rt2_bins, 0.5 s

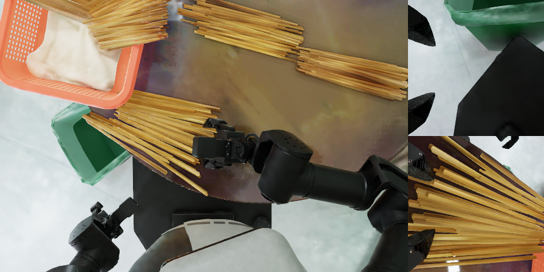R 237 8 7, 5 46 -89, 99 -10 0, 77. L -35 335 -249, -3 10 -99, -78 -62 -4, 76. Camera 295 34 1040, -4 -3 -100, -1 -100 3

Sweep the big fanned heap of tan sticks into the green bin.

0 130 154 128 129 129 127 45 128 128 128 128 128 128 42
